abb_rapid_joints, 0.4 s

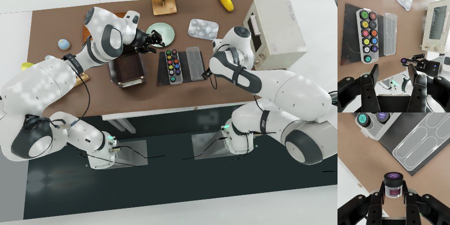R joints 15 -44 10 -167 24 127 -37, 267 -239 112, -2 26 -97, 72 -67 -19, 32. L joints -38 -24 -6 -139 -49 138 -14, 355 7 274, 6 -67 -74, 6 -73 68, 57. Camera -209 7 1086, 28 -2 -96, -10 -99 -1
T_ROB_R: MoveAbsJ [14.5,-44.3,10.0,-167.3,24.5,126.6,-36.8], vmax, fine, tool0;
T_ROB_R: g_MoveTo 32.2;
T_ROB_L: MoveAbsJ [-37.9,-24.5,-6.4,-139.1,-49.2,137.9,-13.9], vmax, fine, tool0;
T_ROB_L: g_MoveTo 57.3;

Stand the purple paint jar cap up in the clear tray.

T_ROB_R: MoveAbsJ [19.9,-34.0,5.4,-156.6,29.2,128.7,-50.3], vmax, fine, tool0;
T_ROB_R: g_MoveTo 0.0;
T_ROB_L: MoveAbsJ [-40.3,-21.5,-6.3,-139.3,-55.0,142.0,-9.6], vmax, fine, tool0;
T_ROB_L: g_MoveTo 57.4;
